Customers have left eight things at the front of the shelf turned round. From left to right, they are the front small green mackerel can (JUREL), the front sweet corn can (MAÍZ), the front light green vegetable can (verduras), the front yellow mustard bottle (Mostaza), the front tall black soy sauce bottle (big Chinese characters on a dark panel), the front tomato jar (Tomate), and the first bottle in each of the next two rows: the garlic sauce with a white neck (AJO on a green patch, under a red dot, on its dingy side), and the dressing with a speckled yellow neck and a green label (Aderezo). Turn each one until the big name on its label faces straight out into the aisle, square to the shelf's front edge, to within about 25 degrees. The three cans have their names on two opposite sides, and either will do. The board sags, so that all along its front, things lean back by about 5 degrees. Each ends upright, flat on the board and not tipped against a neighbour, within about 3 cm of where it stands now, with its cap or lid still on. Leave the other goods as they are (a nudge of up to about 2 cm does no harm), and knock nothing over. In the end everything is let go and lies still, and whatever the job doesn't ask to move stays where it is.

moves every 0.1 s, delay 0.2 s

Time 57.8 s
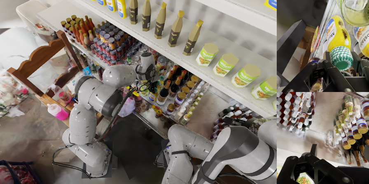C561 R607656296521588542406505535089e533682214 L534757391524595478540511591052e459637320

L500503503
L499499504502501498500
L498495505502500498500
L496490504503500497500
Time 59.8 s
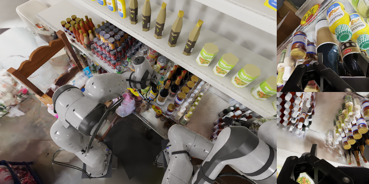C561 R607656296521588542406505535089e533682214 L536733383539592510475500597070e445623296

L509479482500461498500
L507485489500470498500
L509486495500471498500
L505491500500478498500
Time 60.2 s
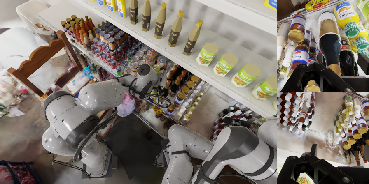C561 R607656296521588542406505535089e533682214 L540727378534591523446500584070e442622290

L509490502501474499500
L508491504500479499500
L514486505501473499500
L519482505501467500500
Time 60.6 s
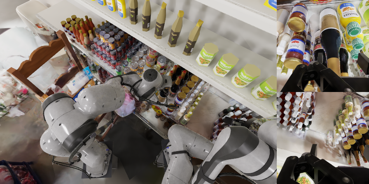C561 R607656296521588542406505535089e533682214 L543724377530590531428499570070e441621288

L521481506502465501500
L523481507502465501500
L520486509501472501500
L516492511500478501500
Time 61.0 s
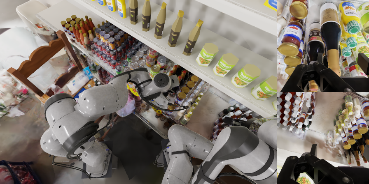C561 R607656296521588542406505535089e533682214 L547718375518589542411497545070e443621288

L510498511499486501500
L507502510499491501500
L505504508499495501500
L503504506499497501500
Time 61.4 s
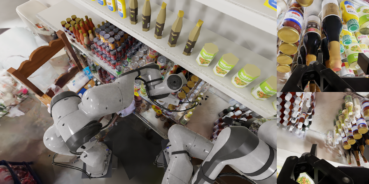C561 R607656296521588542406505535089e533682214 L551715377511589545405496530070e445622289

L503503505
L502502505
L503502504
L502502503
